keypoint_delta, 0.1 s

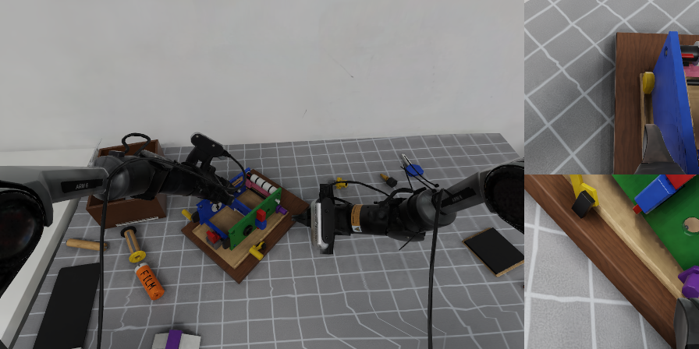R 62 555 355, -78 52 35, 6 -50 86, 0. L -100 510 413, 43 77 47, 75 -2 -66, 27. Camera 597, -2 75 66, 100 3 0

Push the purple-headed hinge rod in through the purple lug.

R498500511502506491495502488 L500500500503500496497500502
